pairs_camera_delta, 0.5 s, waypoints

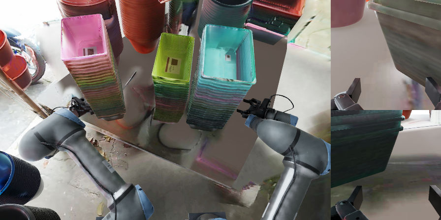R 479 -32 1281, -75 -33 57, 60 -70 39, 88. L -465 -59 1342, 51 -44 74, 82 50 -27, 87. Camera 1188, 2 -47 -88

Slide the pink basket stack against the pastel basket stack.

R: position x=+0 y=+0 z=+0 rotation rx=+0.1 ry=+0.3 rz=+0.7 | L: position x=+3 y=-7 z=-7 rotation rx=+0.5 ry=+0.1 rz=+0.4 grip=+1
